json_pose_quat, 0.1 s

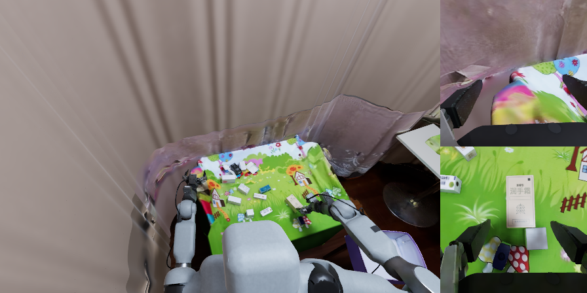R 410 -409 91, 44 23 -87, 47 -88 0, 82. L 664 204 158, 95 -14 -26, -14 -99 1, 100. Camera -63 73 1290, 62 -2 -78, -6 -100 -3
{"right": {"position": [0.410, -0.409, 0.091], "rotation": [0.062, -0.938, -0.233, -0.250], "gripper": 0.082}, "left": {"position": [0.664, 0.204, 0.158], "rotation": [0.046, 0.793, -0.053, 0.605], "gripper": 0.100}}

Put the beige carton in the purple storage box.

{"right": {"position": [0.421, -0.405, 0.078], "rotation": [0.063, -0.936, -0.242, -0.248], "gripper": 0.081}}
